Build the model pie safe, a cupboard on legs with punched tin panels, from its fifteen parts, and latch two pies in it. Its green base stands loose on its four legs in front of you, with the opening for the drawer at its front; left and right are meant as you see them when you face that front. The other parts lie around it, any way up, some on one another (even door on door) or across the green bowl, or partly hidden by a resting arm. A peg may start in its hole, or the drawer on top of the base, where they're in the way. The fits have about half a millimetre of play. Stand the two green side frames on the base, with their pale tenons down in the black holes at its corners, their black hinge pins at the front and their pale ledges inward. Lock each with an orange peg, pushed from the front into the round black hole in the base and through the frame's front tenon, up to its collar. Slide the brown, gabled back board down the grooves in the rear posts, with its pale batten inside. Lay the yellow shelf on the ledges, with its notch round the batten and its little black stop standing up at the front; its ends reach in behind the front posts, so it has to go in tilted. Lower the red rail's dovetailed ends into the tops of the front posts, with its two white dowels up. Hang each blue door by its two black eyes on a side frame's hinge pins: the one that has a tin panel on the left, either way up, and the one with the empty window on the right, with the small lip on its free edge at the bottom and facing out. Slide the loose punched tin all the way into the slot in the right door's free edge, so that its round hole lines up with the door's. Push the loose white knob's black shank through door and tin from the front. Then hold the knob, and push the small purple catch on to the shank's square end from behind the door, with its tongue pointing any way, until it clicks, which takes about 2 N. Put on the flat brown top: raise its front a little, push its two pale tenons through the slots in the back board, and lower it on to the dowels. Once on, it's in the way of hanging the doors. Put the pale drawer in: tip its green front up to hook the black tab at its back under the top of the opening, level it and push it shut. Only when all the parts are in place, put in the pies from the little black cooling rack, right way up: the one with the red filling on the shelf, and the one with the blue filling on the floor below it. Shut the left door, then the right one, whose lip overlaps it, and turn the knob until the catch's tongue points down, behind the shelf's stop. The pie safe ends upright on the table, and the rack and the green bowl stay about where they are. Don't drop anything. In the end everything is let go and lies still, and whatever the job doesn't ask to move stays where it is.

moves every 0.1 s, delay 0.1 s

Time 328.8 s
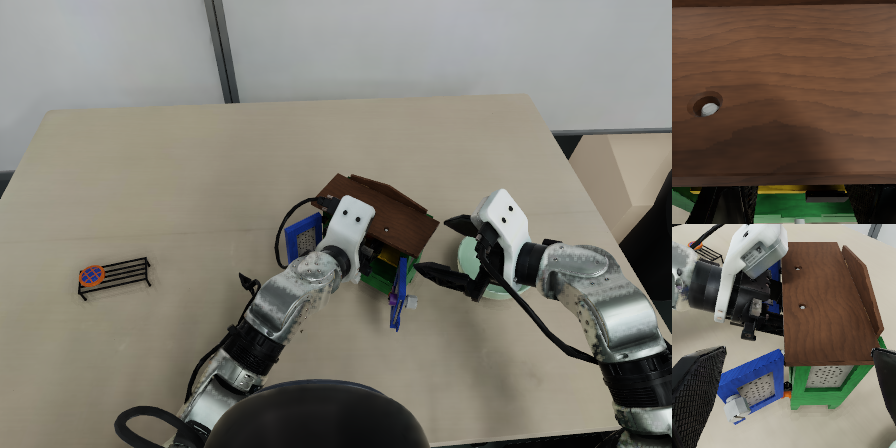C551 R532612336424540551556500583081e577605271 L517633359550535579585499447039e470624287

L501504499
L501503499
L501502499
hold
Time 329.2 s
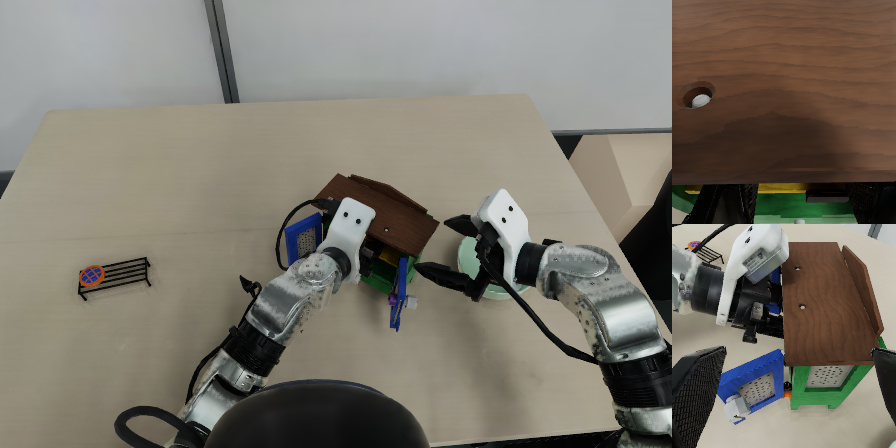C551 R532612336424540551556500583081e577605271 L518634359550535579585499447039e470624286

L500502499
hold
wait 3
L500500500500501499523
L500500500500501499523
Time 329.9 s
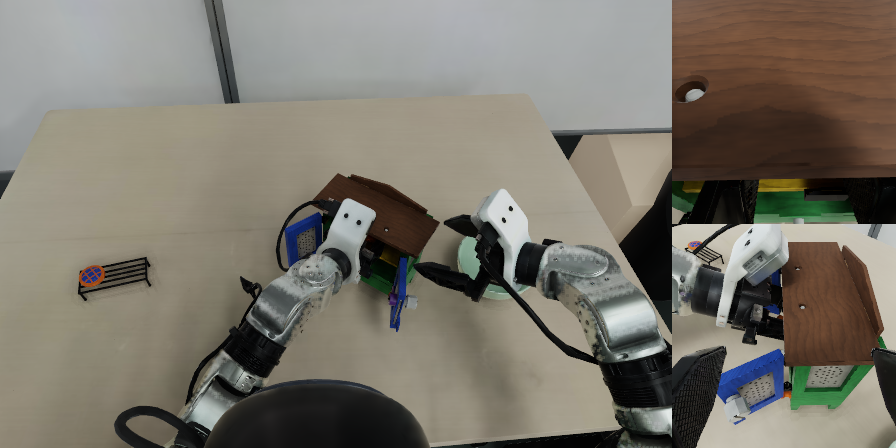C551 R532612336424540551556500583081e577605271 L518634358551535579584499446040e470625286

L500500500500500499519
hold
hold
hold
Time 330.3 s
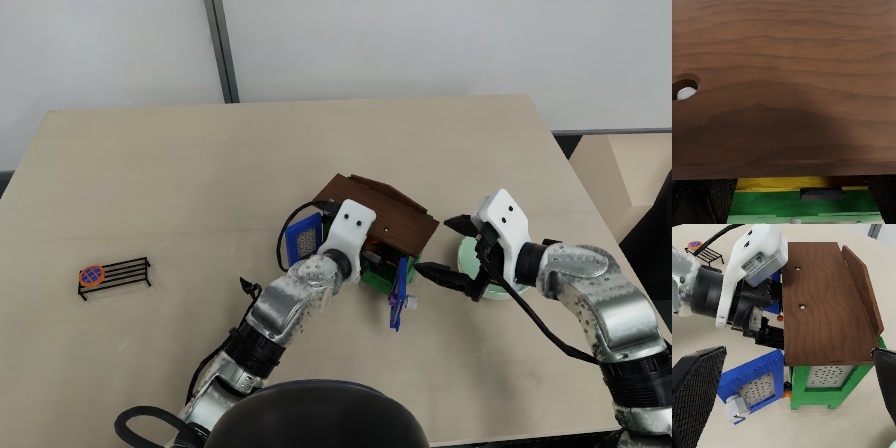C551 R532612336424540551556500583081e577605271 L518634358551535578584499446060e470625286

hold
L497498496
L494496491500499501500
L492493487
L491492486
L486490480500499499500
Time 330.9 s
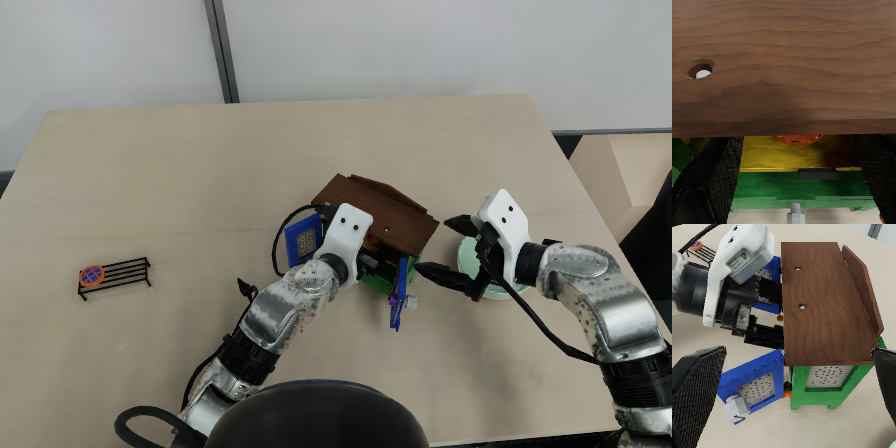C551 R532612336424540551556500583081e577605271 L516633355550535579584500446060e468627284

L481489474500497499500
L473489474500492499500
L467491477501489500500
L466494481501488500500
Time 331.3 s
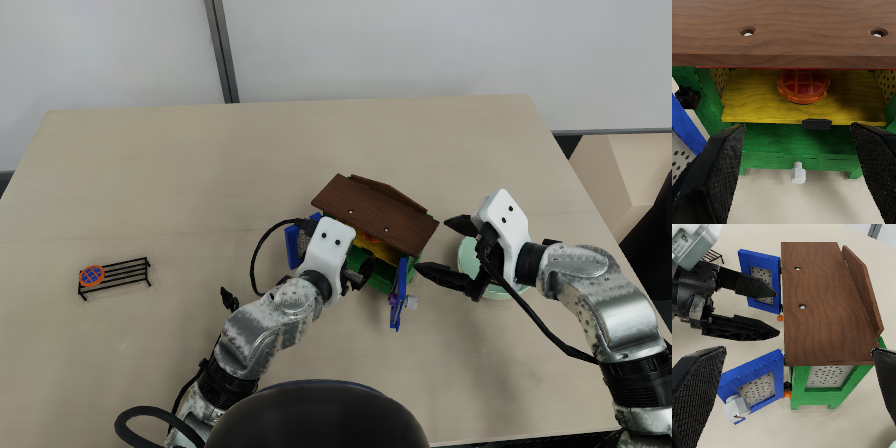C551 R532612336424540551556500583081e577605271 L508630347545535582588499453060e465632280

L466497485501488500500
L462501488501487500500
L465503489501489500500
L464503491501489500500
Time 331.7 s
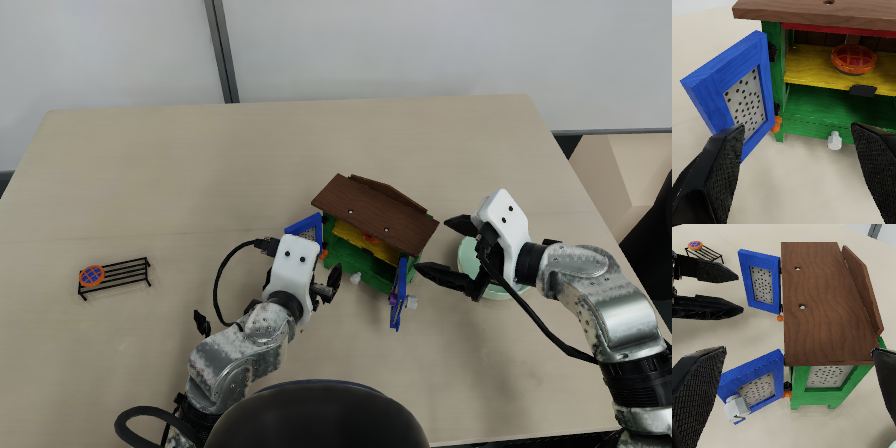C551 R532612336424540551556500583081e577605271 L495629342531533589595500467060e462637274

L462505493501489500500
L461506493501489500500
L461507494501489500500
L461506496501488500500
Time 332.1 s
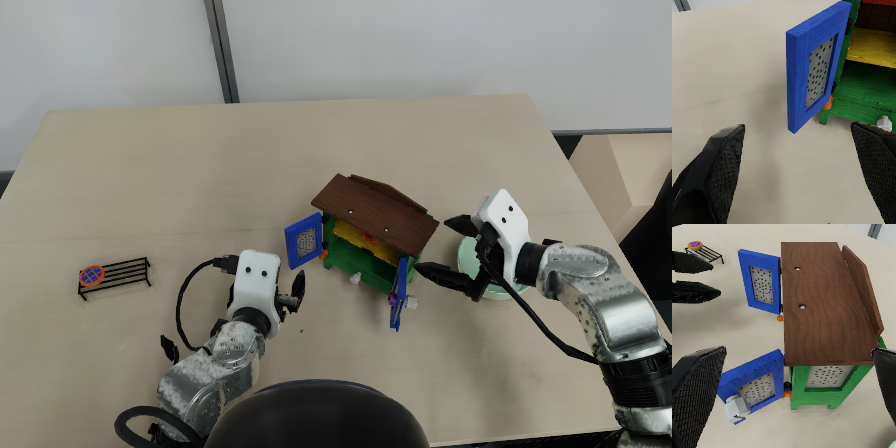C551 R532612336424540551556500583081e577605271 L482631339518532593598500481060e459640268

L459507496501488500500
L473505498501492500500
L472505499501492501500
L468507499501491501500
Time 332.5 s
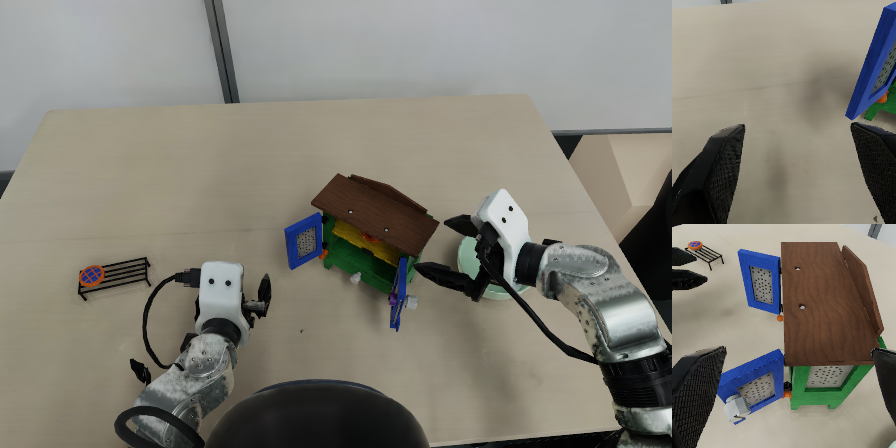C551 R532612336424540551556500583081e577605271 L470633338506531595600500494060e455642263

L458511498501488501500
L472507499501492500500
L472507500501492500500
L466509500500491501500
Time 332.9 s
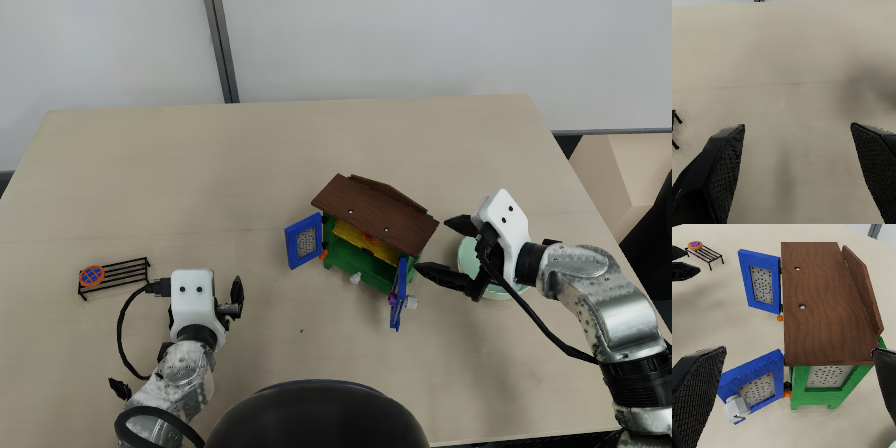C551 R532612336424540551556500583081e577605271 L459635337495529595600499505060e452643258

L458513499500488501500
L456513500501488501500
L456513501501487501500
L455512501501487501500
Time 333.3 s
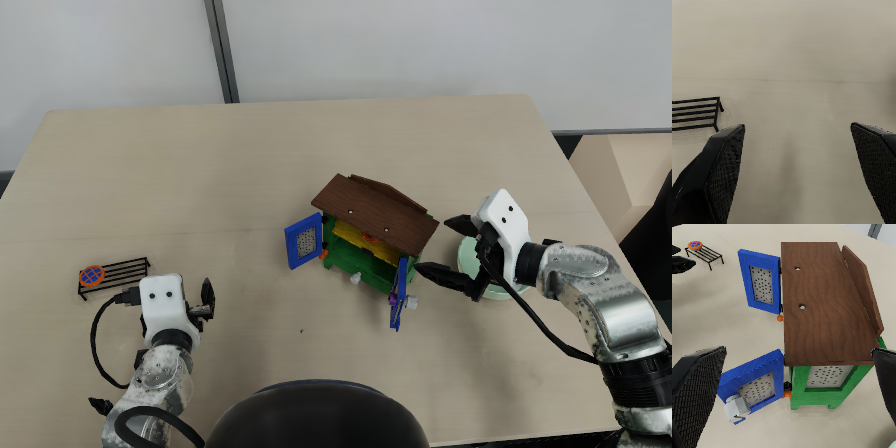C551 R532612336424540551556500583081e577605271 L446639337483528594598499518060e450643254

L456513501500488501500
L455515501500488501500
L456515501500487501500
L456516502500487501500
